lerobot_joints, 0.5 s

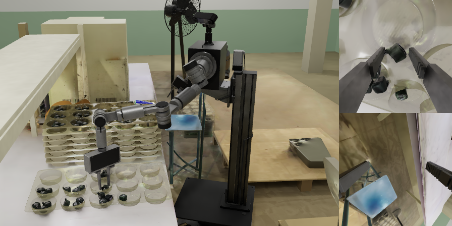R joints 95 -40 -98 -129 36 87 -55, 394 -408 58, 55 -1 -84, 84 -2 55, 92. L joints 31 25 -31 -42 -80 82 57, 399 820 41, 0 0 -100, -52 -86 0, 40. Torso joints 652. Base. Head 59 43. Camera -263 2159 921, 24 -91 -34, -97 -26 0
{"right_j1.pos": 95.4, "right_j2.pos": -40.4, "right_j3.pos": -98.3, "right_j4.pos": -129.4, "right_j5.pos": 36.3, "right_j6.pos": 86.7, "right_j7.pos": -54.9, "right_grip.pos": 100, "left_j1.pos": 31.1, "left_j2.pos": 24.9, "left_j3.pos": -31.0, "left_j4.pos": -42.1, "left_j5.pos": -79.6, "left_j6.pos": 82.2, "left_j7.pos": 57.0, "left_grip.pos": 43, "t1.pos": 652.5, "forward.pos": 0.0, "left.pos": 0.0, "turn_left.pos": 0.0, "pan.pos": 59.4, "tilt.pos": 43.1}

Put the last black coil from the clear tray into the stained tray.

{"right_j1.pos": 95.4, "right_j2.pos": -40.4, "right_j3.pos": -98.3, "right_j4.pos": -129.4, "right_j5.pos": 36.3, "right_j6.pos": 86.7, "right_j7.pos": -54.9, "right_grip.pos": 100, "left_j1.pos": 31.3, "left_j2.pos": 25.0, "left_j3.pos": -31.0, "left_j4.pos": -41.9, "left_j5.pos": -79.7, "left_j6.pos": 82.0, "left_j7.pos": 57.1, "left_grip.pos": 0, "t1.pos": 652.5, "forward.pos": 0.0, "left.pos": 0.0, "turn_left.pos": 0.0, "pan.pos": 59.3, "tilt.pos": 43.1}
